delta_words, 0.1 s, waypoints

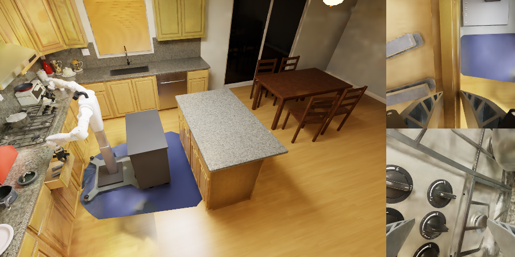R -1892 1302 2093, -47 80 -36, -68 -59 -43, 85. L -1327 1519 1295, 1 100 0, 96 -1 29, 18. Camera 1444, 0 64 77, 100 0 0

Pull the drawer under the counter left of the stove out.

L right 42 up 1 away 14 ccw 1 close 6
